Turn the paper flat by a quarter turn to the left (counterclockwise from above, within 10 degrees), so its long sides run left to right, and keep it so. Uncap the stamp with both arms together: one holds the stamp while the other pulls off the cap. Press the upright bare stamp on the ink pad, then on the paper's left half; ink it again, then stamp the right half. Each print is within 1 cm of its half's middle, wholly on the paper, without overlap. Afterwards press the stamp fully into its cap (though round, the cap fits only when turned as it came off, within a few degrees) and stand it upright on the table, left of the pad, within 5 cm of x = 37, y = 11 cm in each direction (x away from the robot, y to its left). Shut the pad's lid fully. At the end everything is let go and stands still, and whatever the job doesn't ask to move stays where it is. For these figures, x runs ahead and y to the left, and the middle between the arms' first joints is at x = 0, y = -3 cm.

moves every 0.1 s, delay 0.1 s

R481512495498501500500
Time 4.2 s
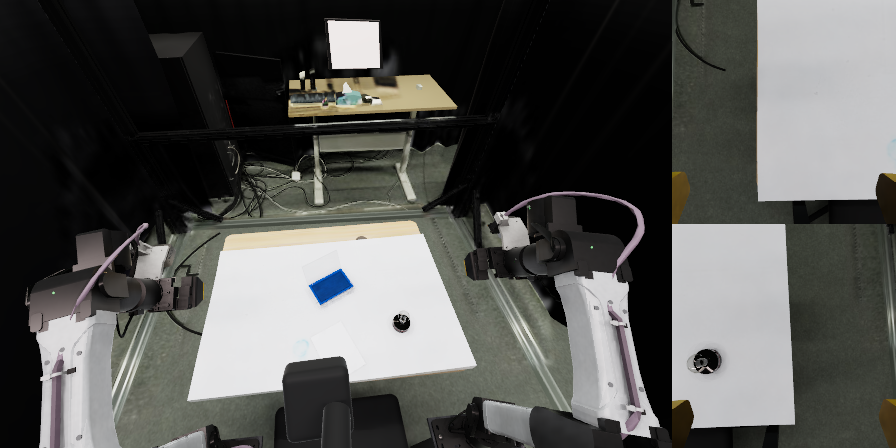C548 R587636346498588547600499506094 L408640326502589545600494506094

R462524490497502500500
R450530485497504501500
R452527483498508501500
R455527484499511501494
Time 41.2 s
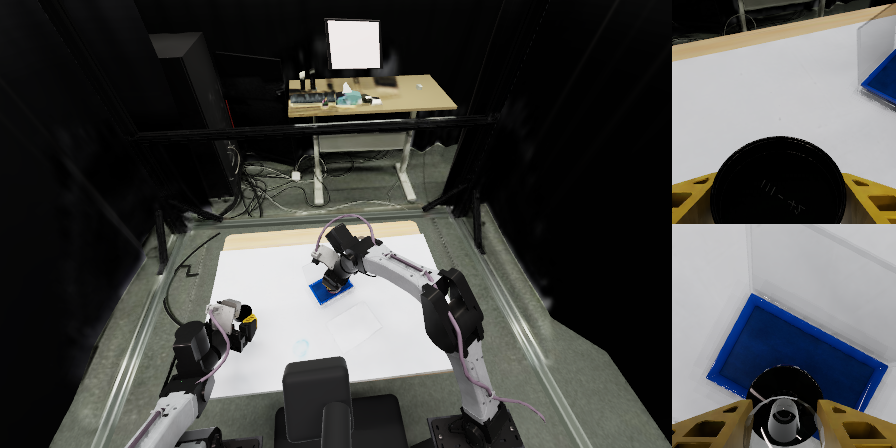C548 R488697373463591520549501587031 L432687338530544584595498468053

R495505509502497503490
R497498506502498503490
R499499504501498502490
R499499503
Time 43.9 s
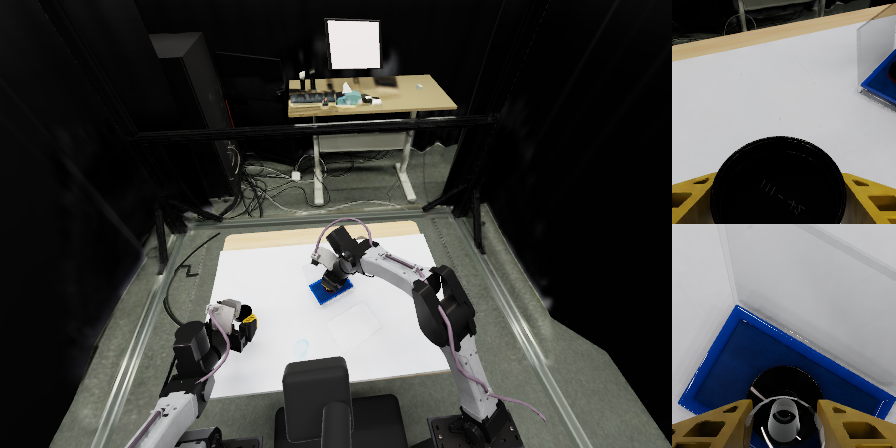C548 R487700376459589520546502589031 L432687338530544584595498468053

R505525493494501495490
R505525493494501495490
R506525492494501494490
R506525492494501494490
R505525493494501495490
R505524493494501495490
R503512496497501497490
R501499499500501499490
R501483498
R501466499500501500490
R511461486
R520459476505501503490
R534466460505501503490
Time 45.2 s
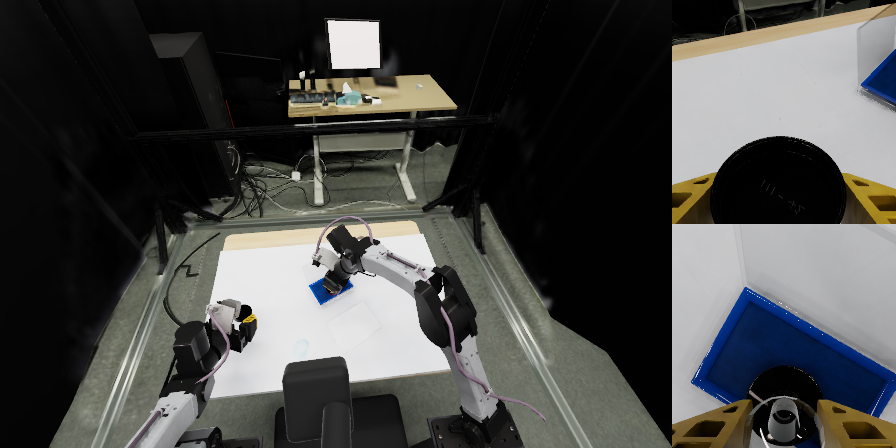C548 R491698370462591516546504588031 L432687338530544584595498468053

R540473455505501503490
R542486454504501502490
R541496454
R533506462
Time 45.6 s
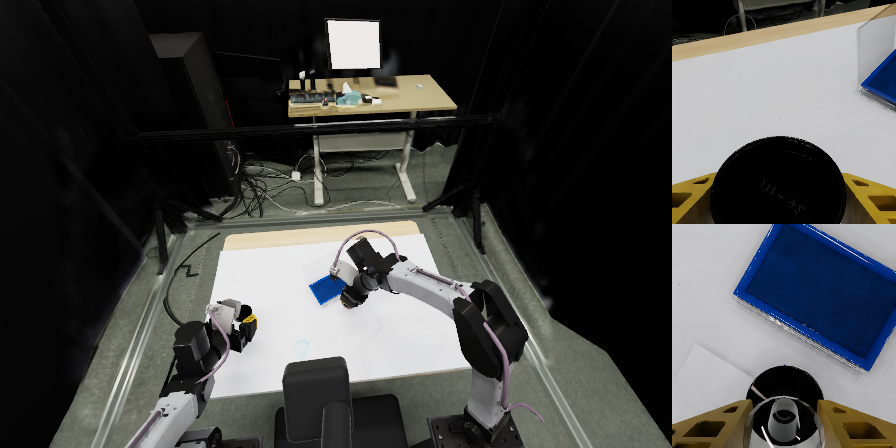C548 R507696353461590518547503588031 L432687338530544584595498468053

R526512470
R515514483
R509514490
R503503497
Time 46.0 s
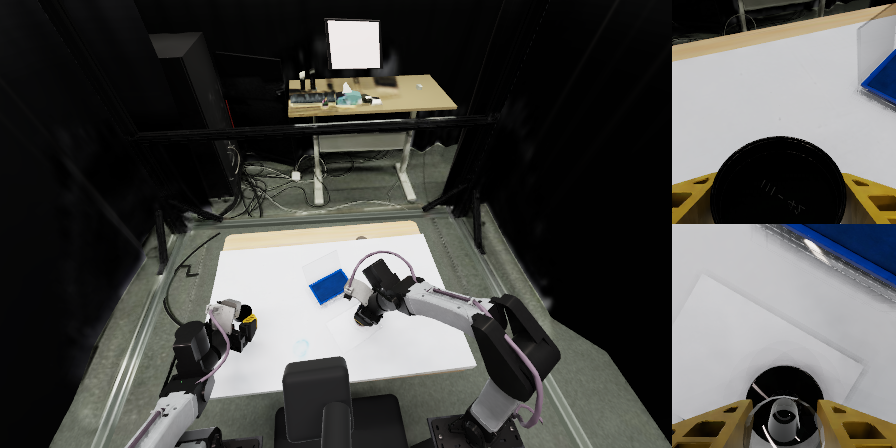C548 R512703347460590519547502588031 L432687338530544584595498468053

R501497499
R501495500
R501495500
R501494500
R501494500
R500494500
R500495500
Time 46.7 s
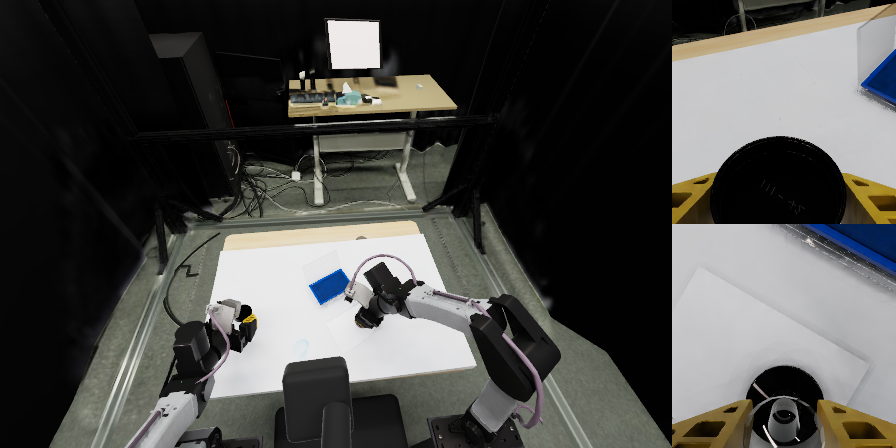C548 R512704347460589519547502588031 L432687338530544584595498468053

R500495501
R500496501
R500497501
hold
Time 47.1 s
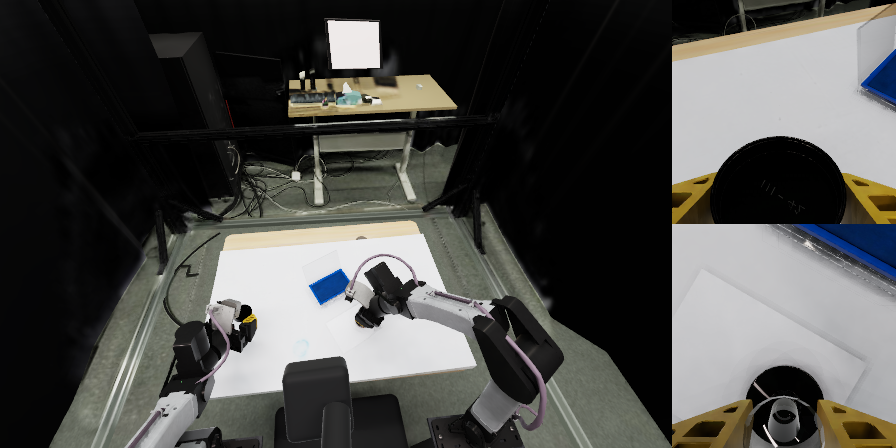C548 R512702347459589520547501588031 L432687338530544584595498468053

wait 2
R502502501
R504504501
R503506501
R501506500
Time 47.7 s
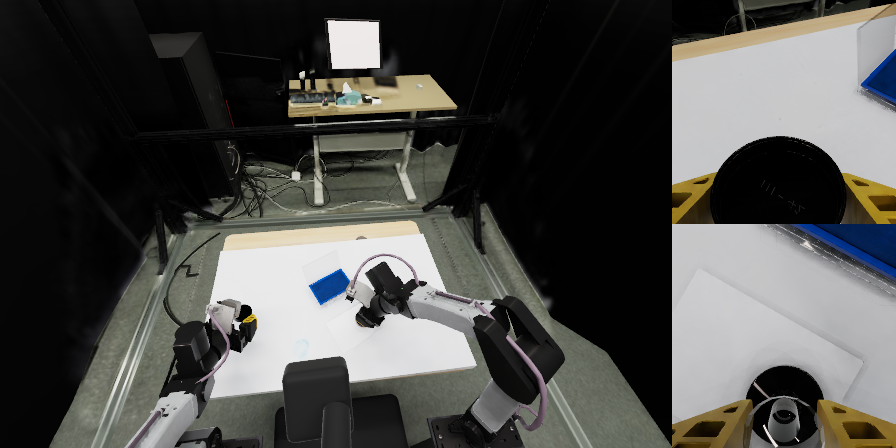C548 R513703348459589521548501588031 L432687338530544584595498468053

R500507499
R500509499
R501510498498499499490
R501511498497499498490
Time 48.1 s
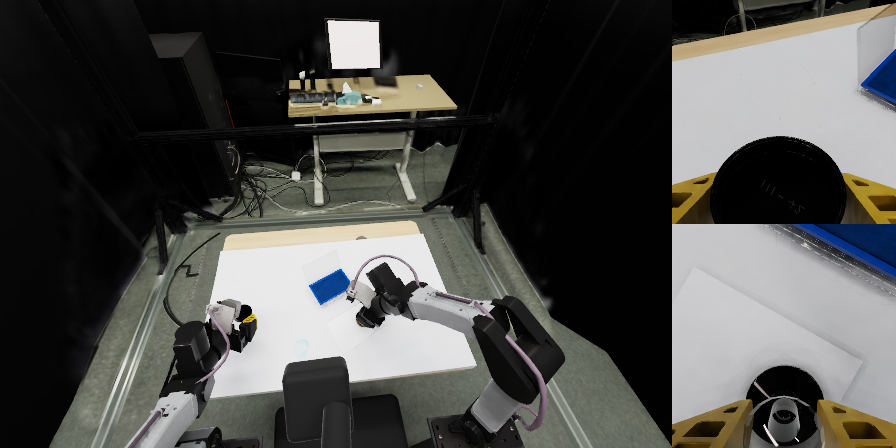C548 R513703348459589522548501588031 L432687338530544584595498468053

R501513497497499498490
R501514497496499498490
R502516496496499497490
R502518495495499497490
R502517496496499497490
R502517496496499497490
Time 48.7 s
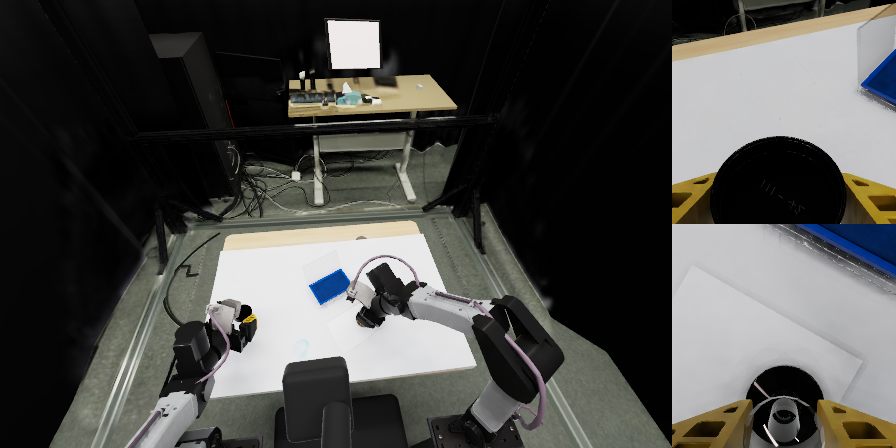C548 R513704348459589521548501588031 L432687338530544584595498468053

R502517496496499497490
R502516495496499497490
R502516496496499497490
R502516496496499497490
R502515496496499497490
R502515495496499497490
R500502497498499498490 L515504500502509498490
R499488499500499500490 L530508499503518496490
R498470500 L543516496502525495490
R497453501 L551522492501529495490
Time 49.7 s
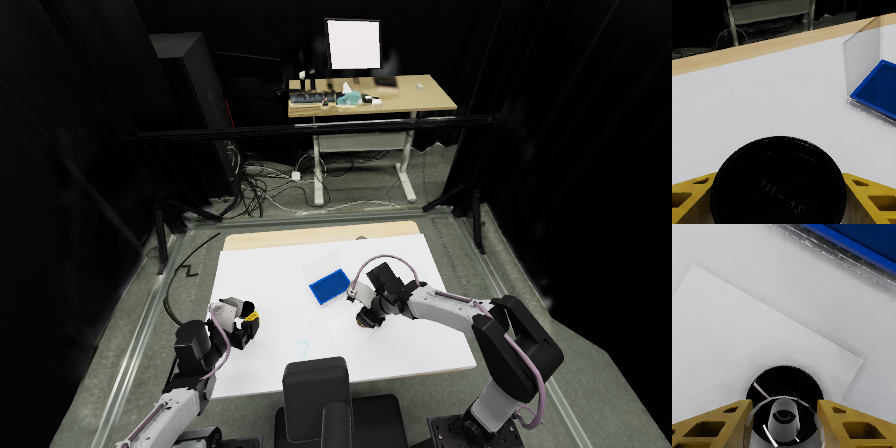C548 R515703346462591517547503588031 L438687340541538583590497457053

R489438507504492503490 L553520491502530495490
R481429512507486505490 L552520490502530495490
R476436510507477506490 L552520489502531495490
R475447507506472506490 L551519489503531495490
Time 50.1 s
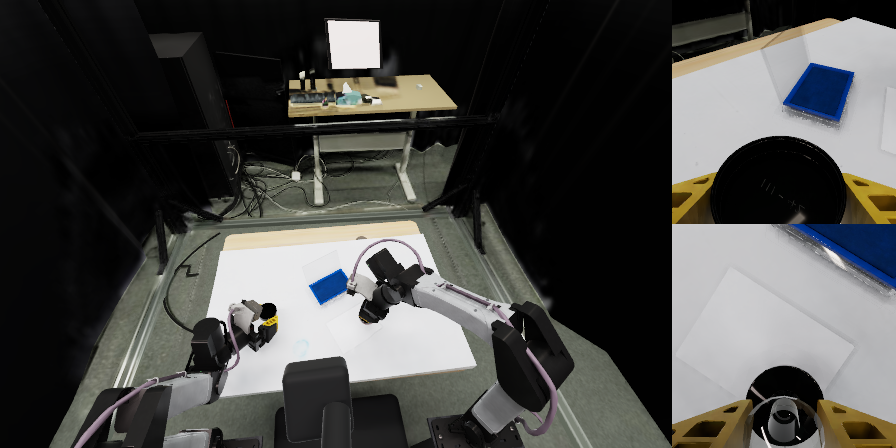C548 R513687346461591512539504592031 L454692339565531569574495432053

R473455505505469506490 L551515491504531495490
R473464503503467505490 L550510495506531495490
R470471502503466504490 L551510496506530495490
R467474501503466505490 L551510495507530495490
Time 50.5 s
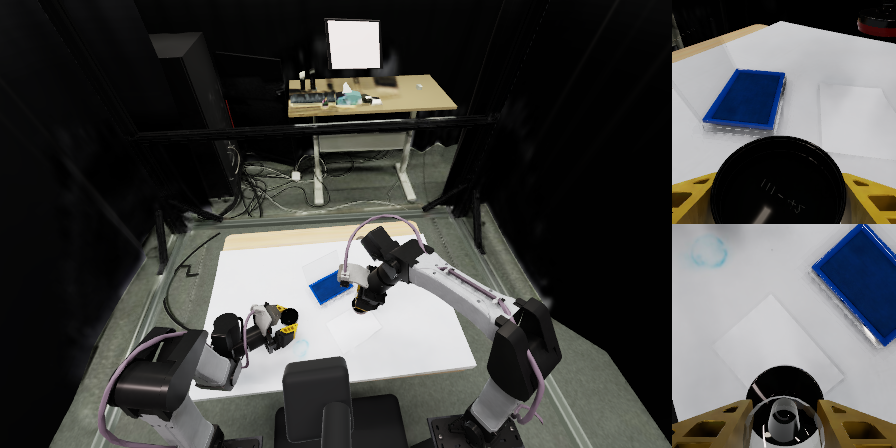C548 R507674345457590499510505599031 L470697338585524547549495413053

R459481499504466505490 L554508498506525495490
R452488496503466505490 L555505501504520496490
R449497492503473505490 L549499504502512498490
R450502490502482505490 L541494508500506499490
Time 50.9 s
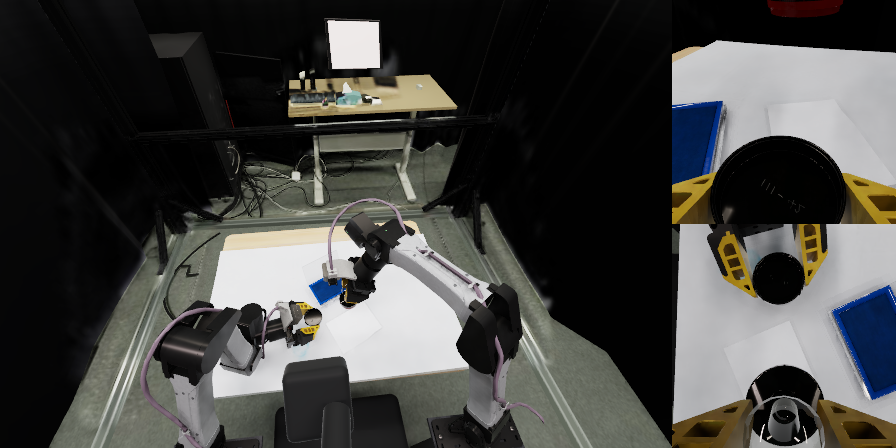C548 R495670344458590487479504598031 L488698338595518526527500404053

R462505490501490503490 L523491508
R470506492501495503490 L510489508
R480504497500498503490 L503489507
R488503498 L503487507503498499490
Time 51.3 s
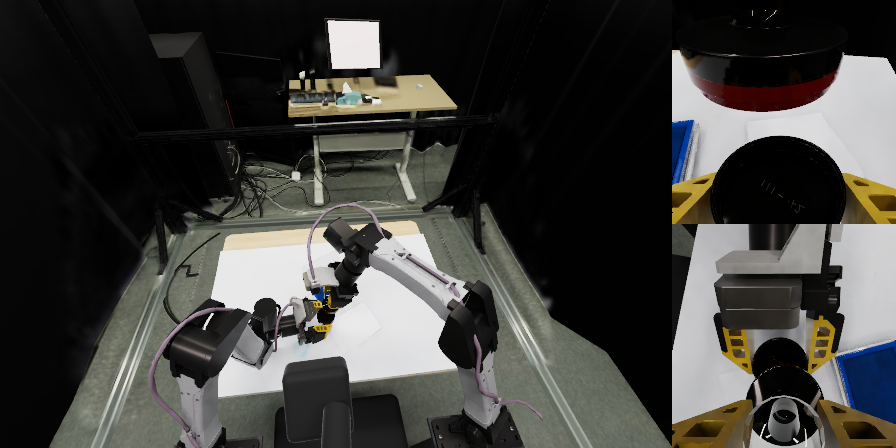C548 R486672341456589486470500595031 L493697338595519523524497403053

R492504498 L503491506502498499490
R492504498 L503493506
R492504498 L503493505
R492504498 L503493505
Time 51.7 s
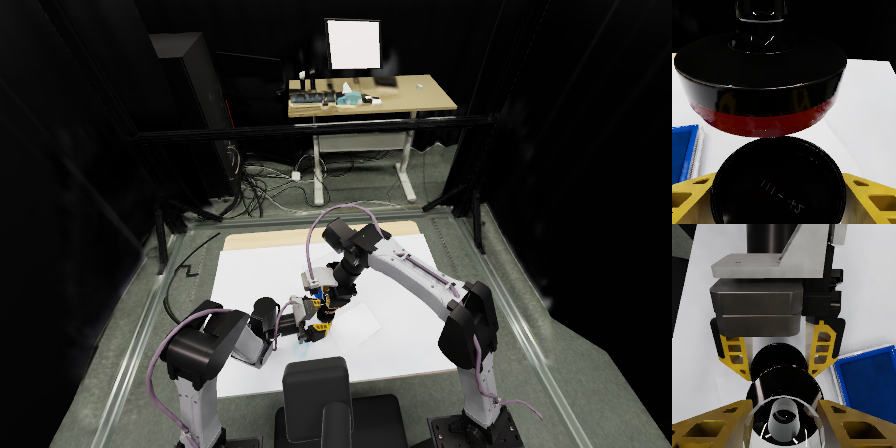C548 R486672341457589485470501595031 L493697339595519524525496403053

R493502498 L503493505
R494499499 L502495504
R496496500 L501497502
R498496501
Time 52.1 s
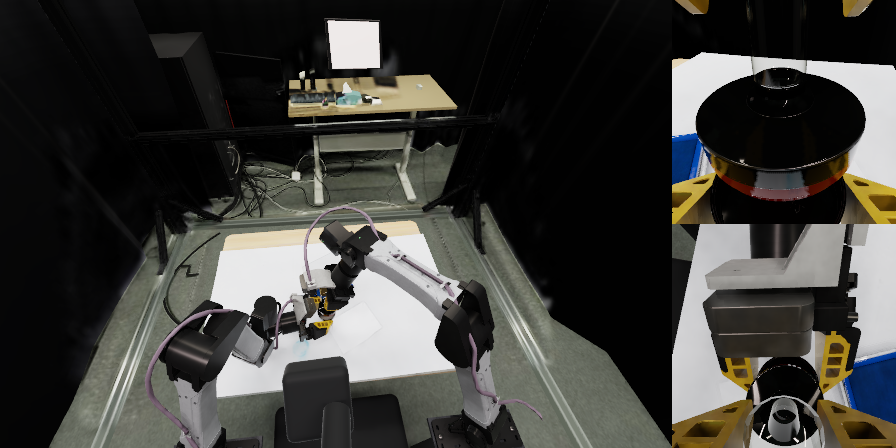C548 R484673340456589484470503595031 L493695340595518525526498403053

R499498501
hold
hold
hold
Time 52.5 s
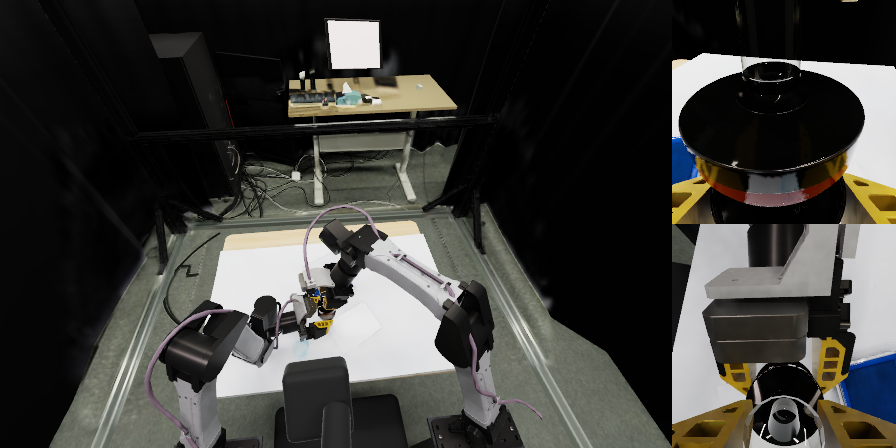C548 R484673341456588484470502595031 L493695340595518525526498403053

R501502500
R501503499
R501505499
R502507499
R503509498
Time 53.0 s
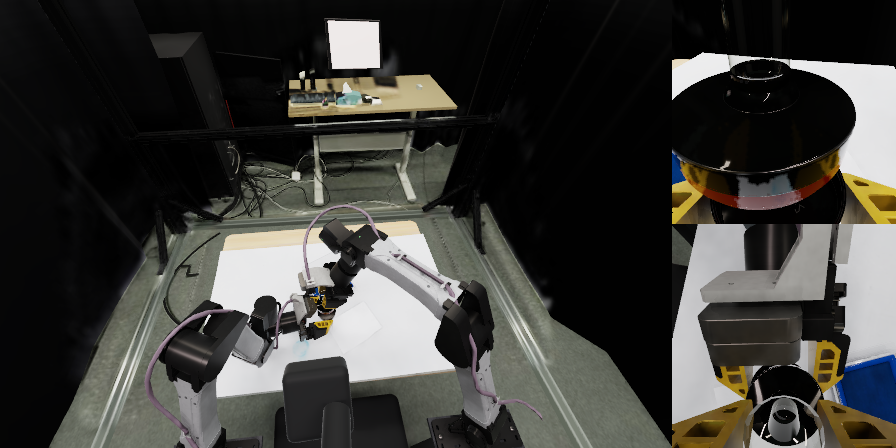C548 R483672341455588485470500595031 L493695340595518525526498404053

R504510496
R505512495498500498490
R505511495498500498490
R505510495498500498490
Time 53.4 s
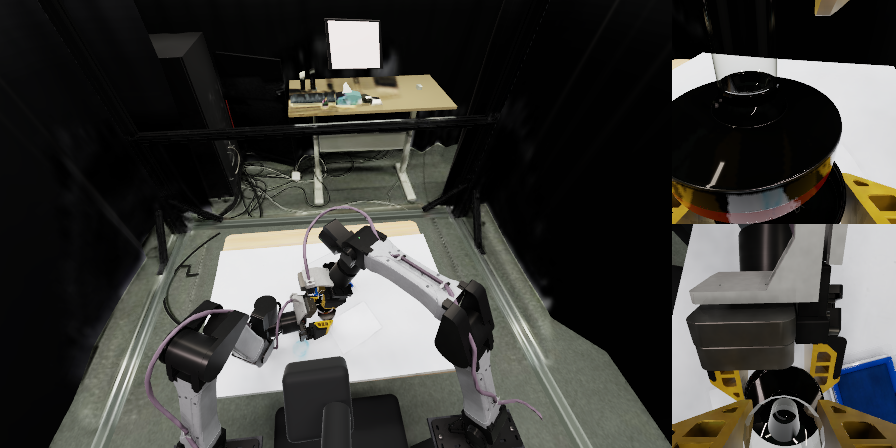C548 R483674342454588486470500595031 L493695340595518525526498404053

R505509495
R505508495
R506507495
R505505495
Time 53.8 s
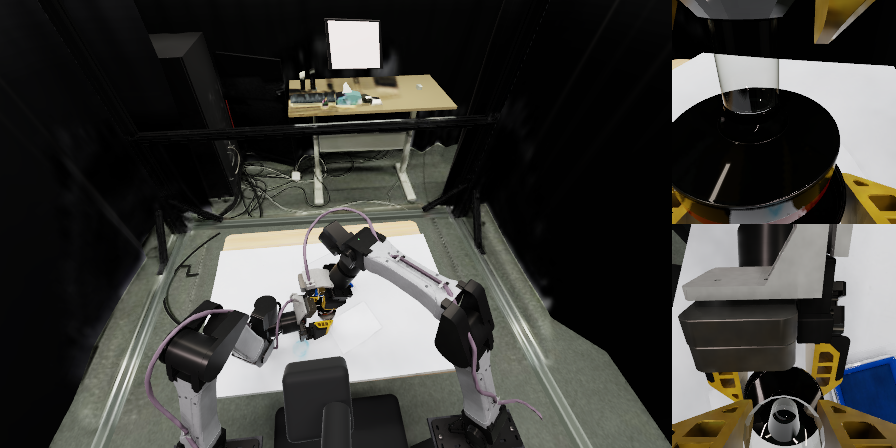C548 R483675342454588485470500595031 L493695340595518525526498403053

R505506495
R505505495
R505503496
R505502498
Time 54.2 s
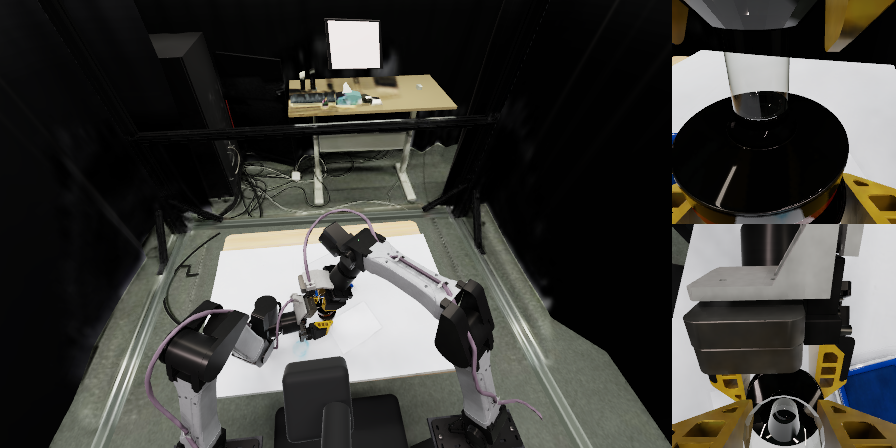C548 R483675341454587484470502595031 L493695340595519525526497404053

R504502499
R503501500
R502500501
R501498501
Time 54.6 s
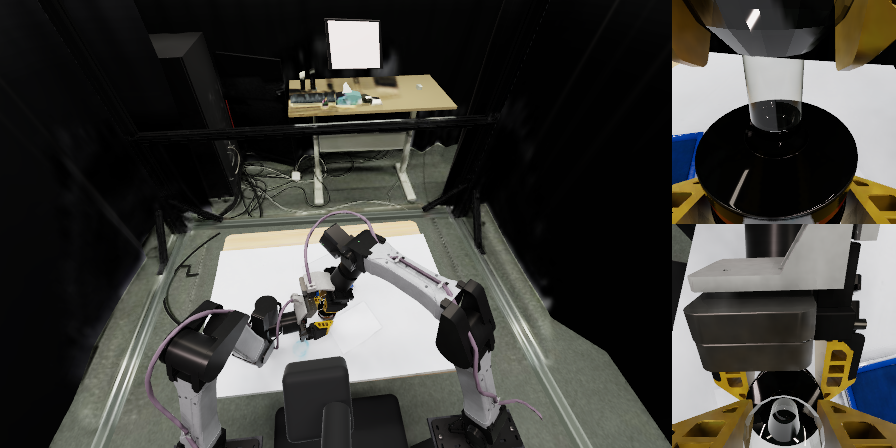C548 R484677340456588483470503595031 L494695340595518525526498403053

R501497501
R501497501
R501497501
R501498501
R501498501
R501498501
R500498501
R500498501
R500498501
R500498501
R500498501
R500498501
R500498501
R500498501
R500499501501502500490
R500500501500504500490
R500501501500504500490
R500504500
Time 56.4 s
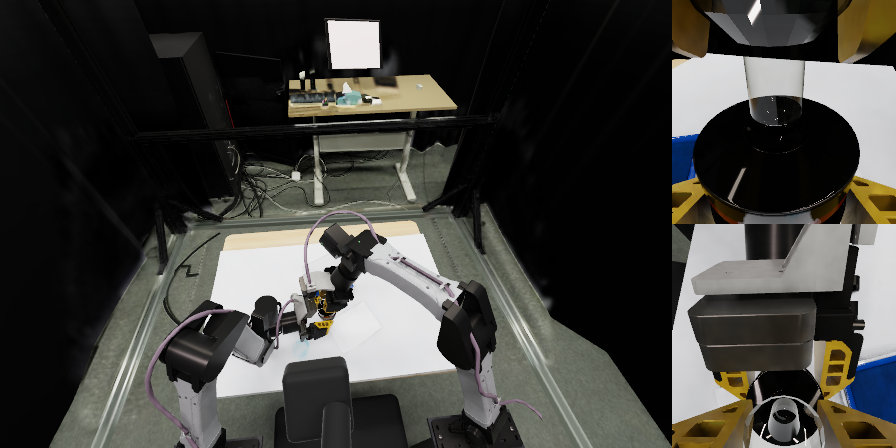C548 R484675340455588486472501596031 L494695340595518525526498403053

R500506499499500500490
R500507498498496500490
R499508498497494500490
R498507497498492500490
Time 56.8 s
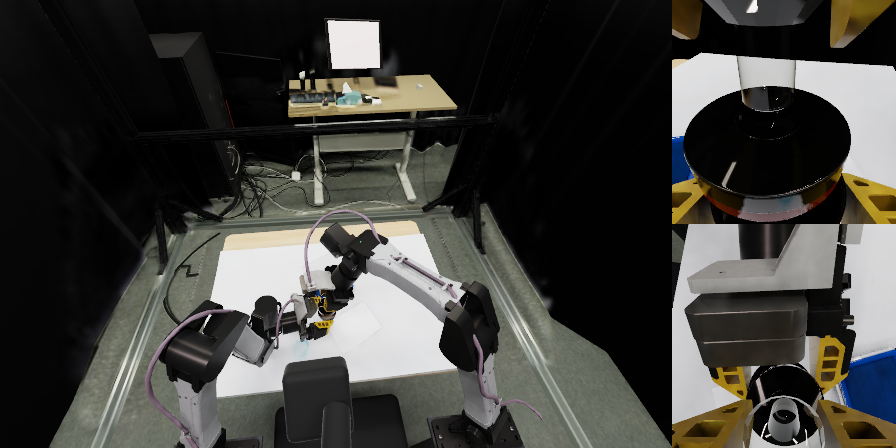C548 R485675340456589487471500596031 L494695340595518525526498403053

R495507499498493501490
R493508502498495502490
R493511502497499502490
R494514501496502502490
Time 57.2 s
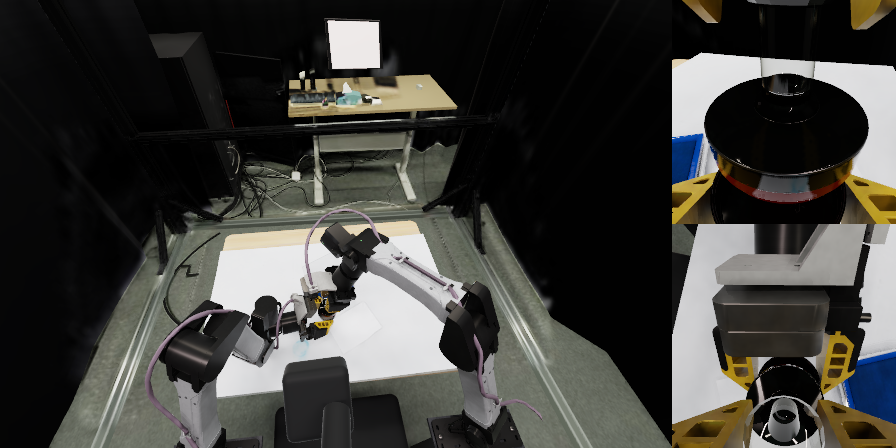C548 R485674340456589486468499595031 L494695340595518525526498403053

R495517501495502501490
R498520498493501500490
R498520498493501500490
R499521498492501501490
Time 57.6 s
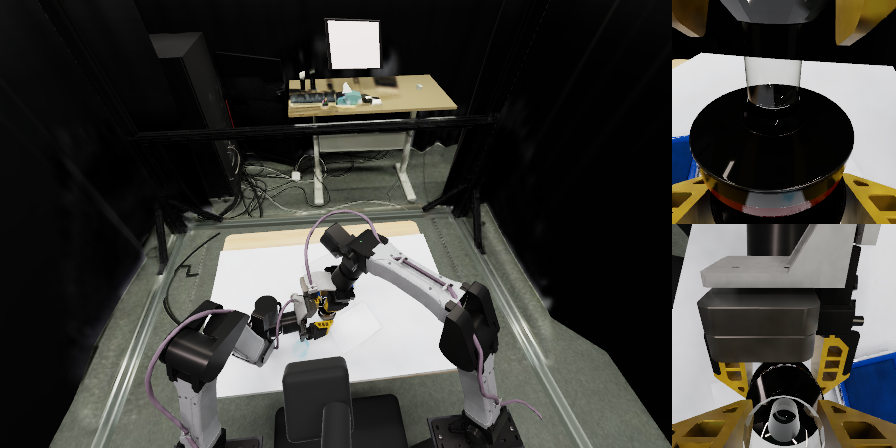C548 R484675340456589487469498595031 L494695340595518525526498403053

R500523497492500500490
R501525496491500499490
R501525496492500498490
R501525496493500498490
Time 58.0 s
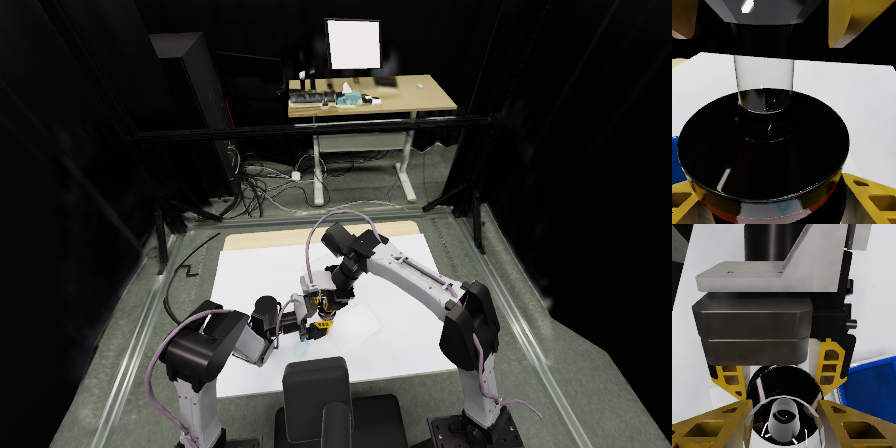C548 R484675340454587485469499595031 L494695340595518525526498403053

R501525497493500498490
R501523498494500498490
R501520499494500498490
R501520499494500498490
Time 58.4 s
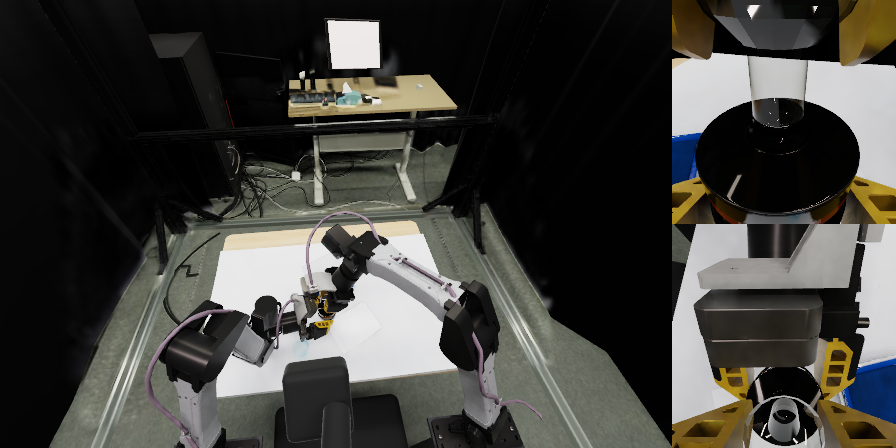C548 R484676340454587484469501595031 L494695340595518525526498404053

R501519498495500498490
R501516498496500499490
R501510498497500499490
R501506498
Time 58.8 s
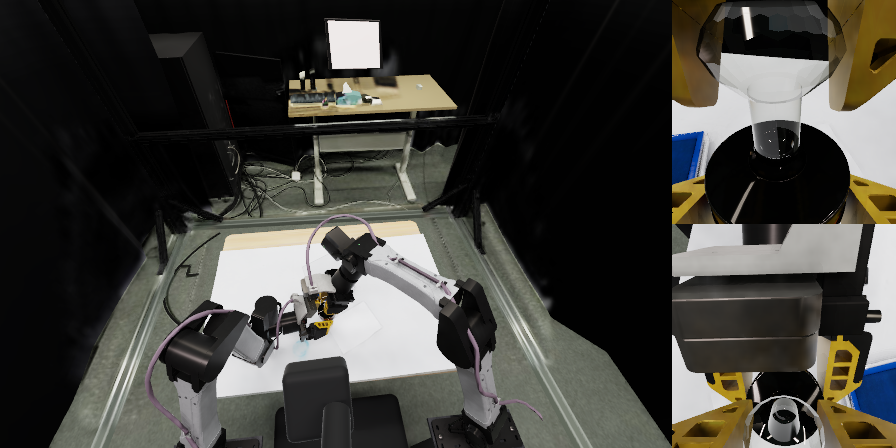C548 R484679340454587482470503595031 L493695340595518525526497404053

R501506498
R500506499
R500503500 L500500500501500500515
R501500500500500500490 L500500500500500500515
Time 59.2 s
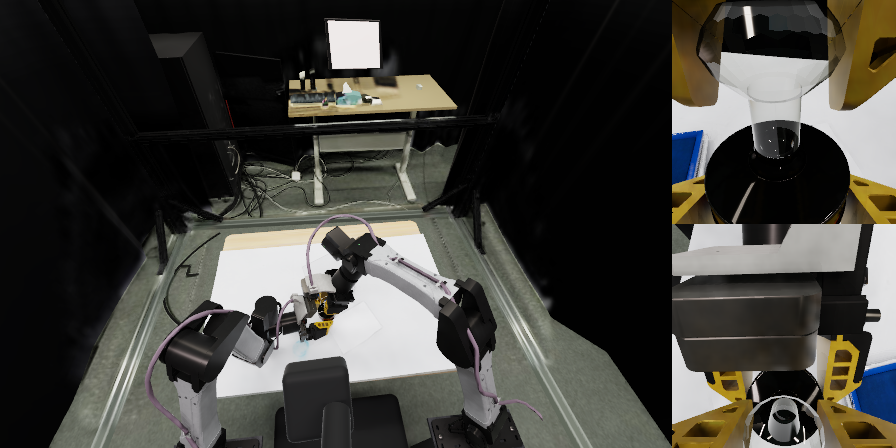C548 R484681340455587481470505595031 L494695340595518525526498403060

L497500499500500500521
R499491502 L494502499499499501509
R497485503504499503490 L482502495
R497485503504499503490 L469504492
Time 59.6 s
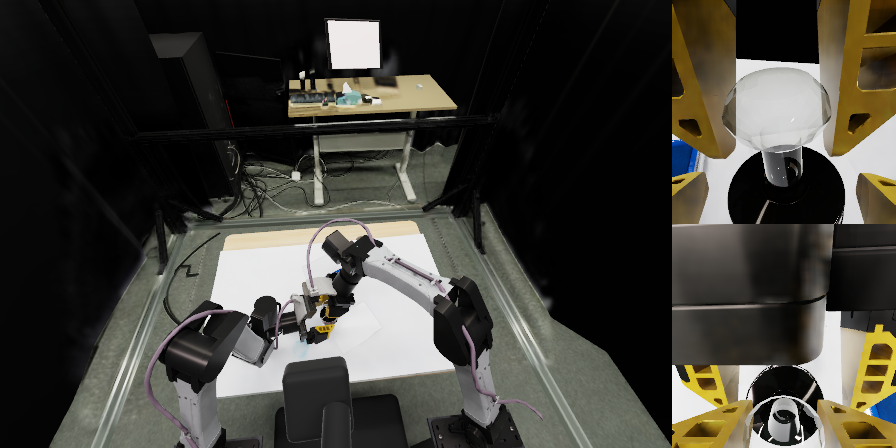C548 R485684339457588479470508595031 L491693339596517524525499403074

R497485503504500503490 L452506487
R496484503504500503490 L444506482
R497485503504500503490 L440506478
R497485503504500503490 L440505475500503501500
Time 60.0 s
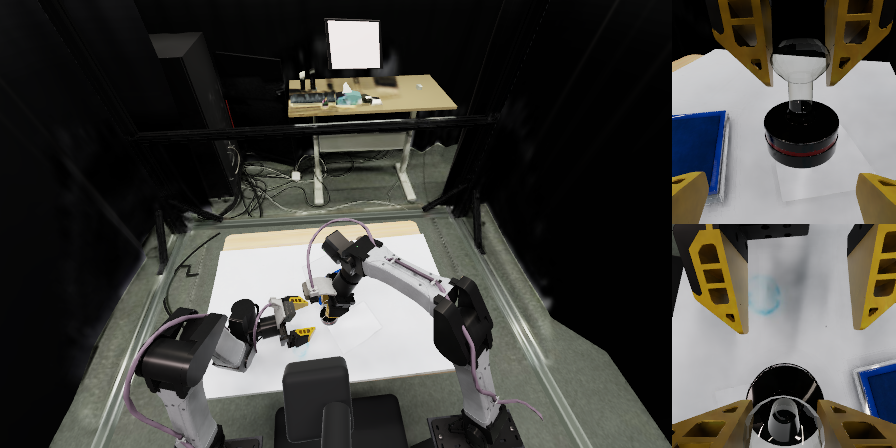C548 R485684339457588479470508595031 L475694336594518528529496405074

R497486503503500502490 L463503479502505500500
R497486503503500502490 L485498484507505499500
R497487502503500503490 L499501488504505500500
R498491500 L500506491
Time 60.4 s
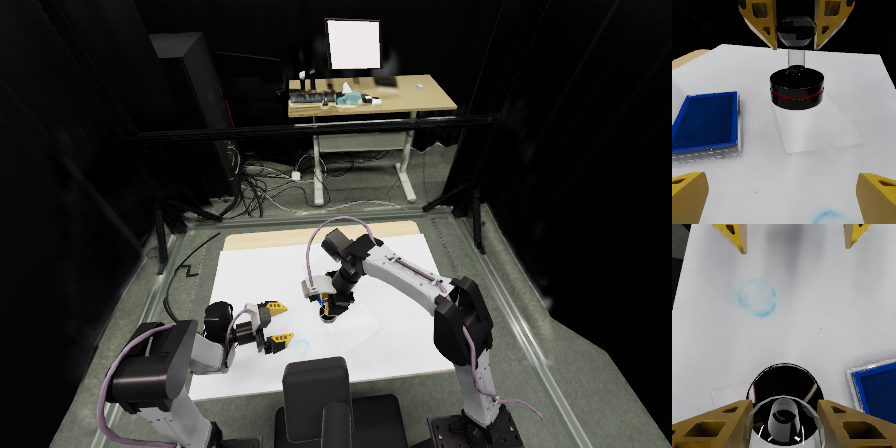C548 R485681340455587481470506595031 L465693332595517525526498403074

R499494499 L500506494
R499498499 L499505496
L499505497
L499505497
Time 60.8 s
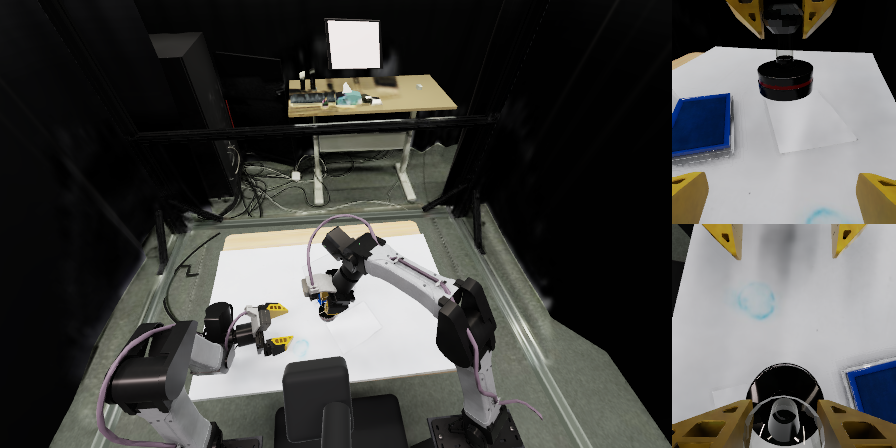C548 R485680340455587482470505595031 L466694331595517524525499403074

L499503498
L499502499
hold
hold
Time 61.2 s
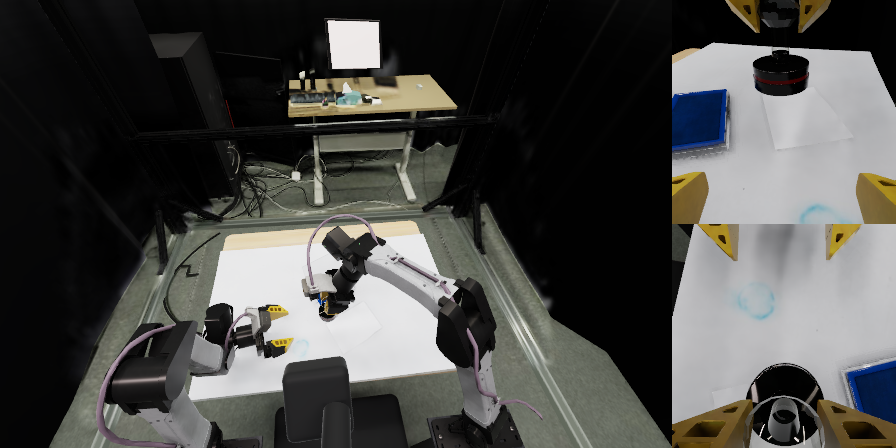C548 R484680340455587482470504595031 L466694330595518524525498403074

R488503504500507499490 L485495497498491502500
R476505507500515499490 L472489493495483505500
R468508510499522498490 L463483493496477507500
R465512509498526496490 L460480496499476510500
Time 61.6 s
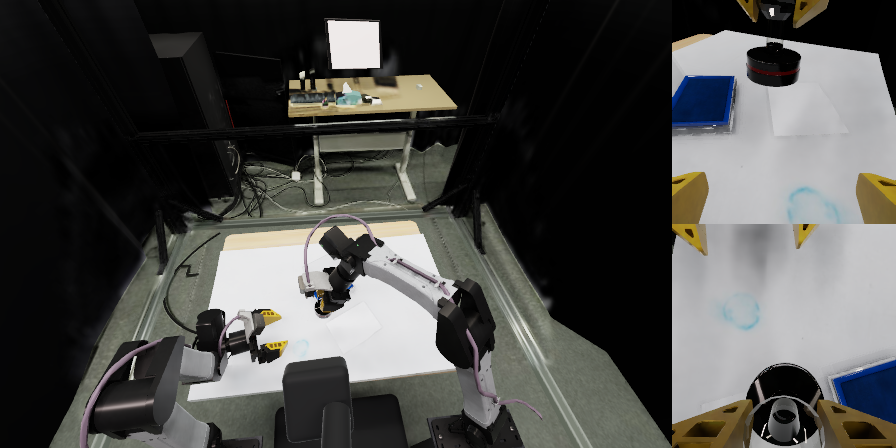C548 R479679343451586489478500598031 L459691326591522536538490408074

R464517512496528495490 L459483496497475511500
R465525515495530494490 L458484496498475512500
R467533516495527493490 L457484496498475512500
R468537516496524493490 L456485496497475512500
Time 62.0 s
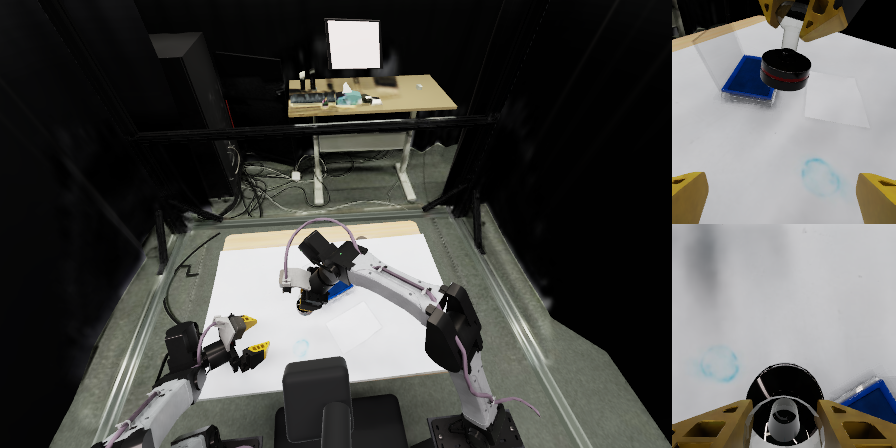C548 R466680345450586501502500600031 L446686322576534556563485424074

R471541515497518495490 L455482498497475513500
R473544513498513496490 L453477500499476514500
R479546510497508495490 L451473501499476515500
R482546509498505496490 L451474499497476515500
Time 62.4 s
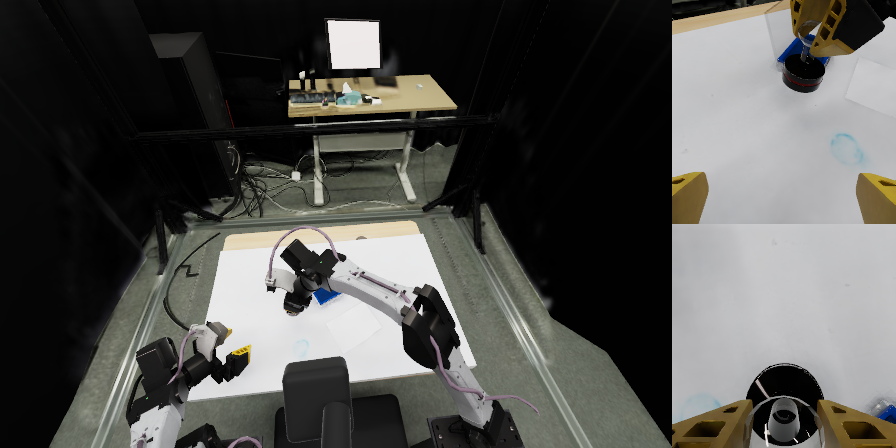C548 R457688349452587506514501599031 L432682318555545571583486445074

R489542506498504496490 L451474497496476514500
R495537503499503496490 L451475496496476514500
R497528502499503497490 L465481499498483511500
R499525500498502496490 L479486502499491508500
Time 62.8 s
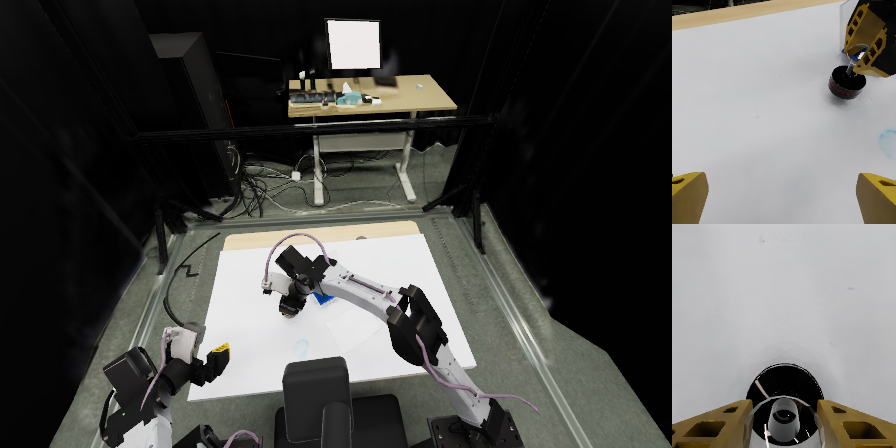C548 R453694351451587508516500599031 L419676316530554579594494468074

R503527497497502495490 L489492503499496504500
R503527497497502495490 L492491503500498503500
R503527497497502495490 L493491504501499503500
R503527497497501494490 L494491504501499503500
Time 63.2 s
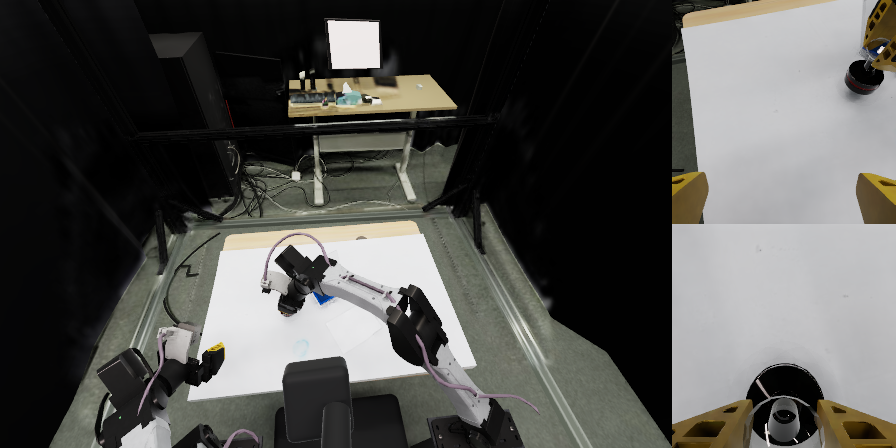C548 R453694351451587508517500599031 L417676316527556579595495470074

R503526497497501495490 L496493503
R503519497498501496490 L497496502
R503507499 L499498501
hold
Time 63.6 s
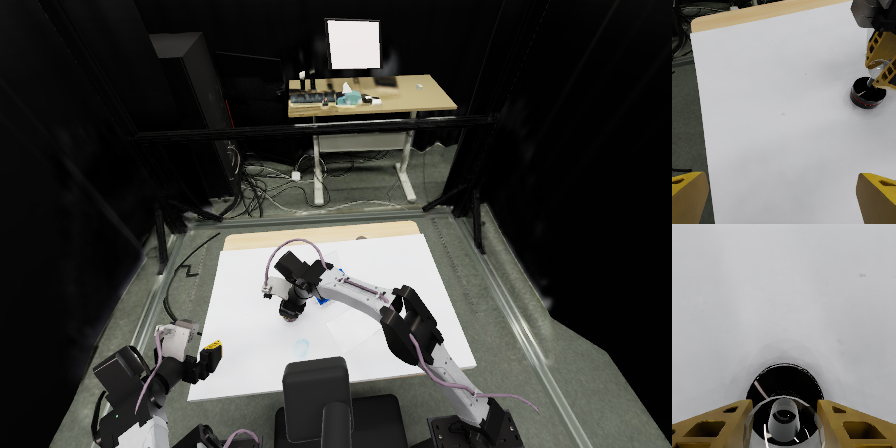C548 R454701350455589506518502598031 L416675316526556579596497471074

hold
R500498500
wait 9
R500498500
R500498500
R499498500
R499497500
R499499501
R499500501
R499502500
R499503500
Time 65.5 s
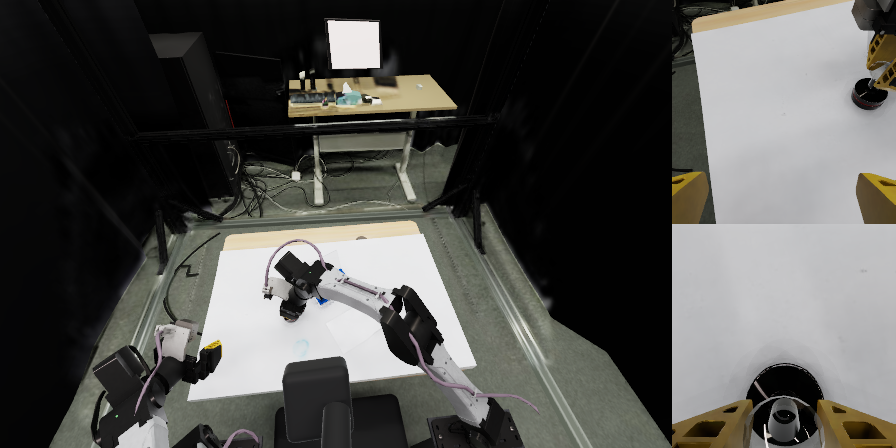C548 R454701350455589507518502598031 L416675316525556579596497471074

R500505500
R500506500
R501508499
R502510498499500498490
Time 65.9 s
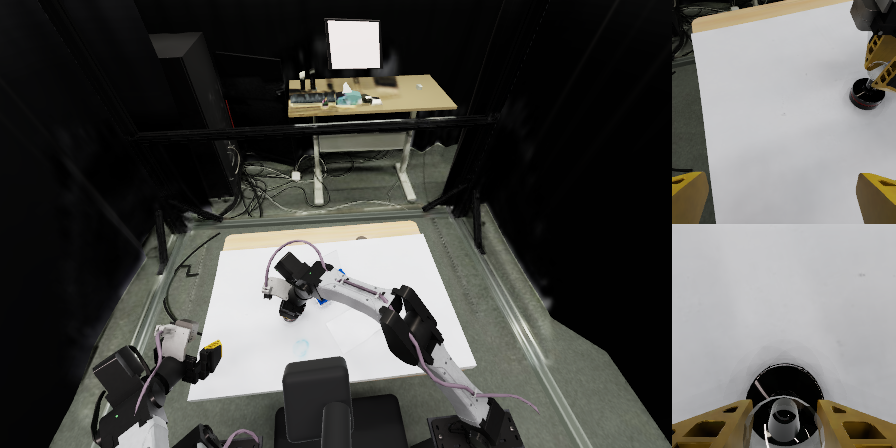C548 R454702351454588507518501598031 L416675316525556579596497471074

R503512498498500497490
R504514497498500497490
R504514497498500497490
R504514497498500497490
R504514497498500497490
R504514497498500497490
R504514497498500497490
R504514497498500497490
R504514497498500497490
R504513498498500497490
R502505499499500498508
R500497500500500500500
R500497500500500500524
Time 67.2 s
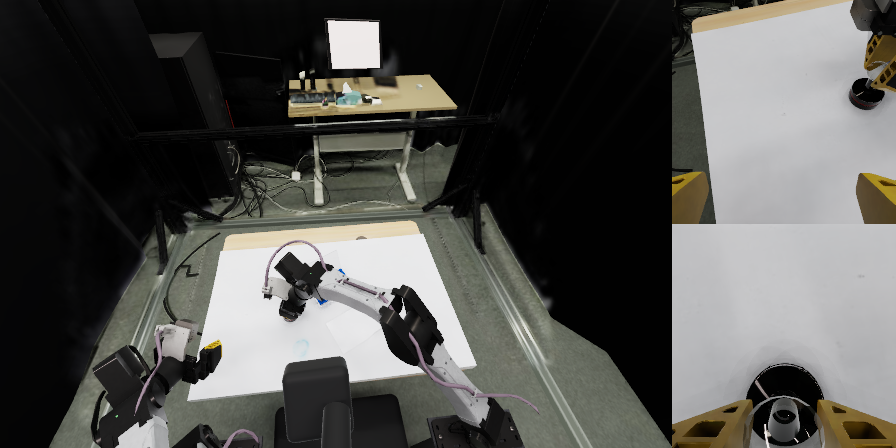C548 R454702351454589507518501598037 L416675316525556579596497471074

R500497500500500500523
R500489501500500500516
R501481501501500501505
R500464502502500505500 L514496515497505502492
